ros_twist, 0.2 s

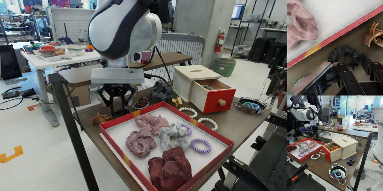R 707 196 20, -1 0 -100, 50 87 -1, 32. Camera 278 428 336, 69 -55 -46, -61 -79 4

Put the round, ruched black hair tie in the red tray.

twist: {linear: {x: 0.001, y: 0.001, z: 0.002}, angular: {x: 0.00, y: 0.00, z: 0.00}}
gripper: {position: 0.032}
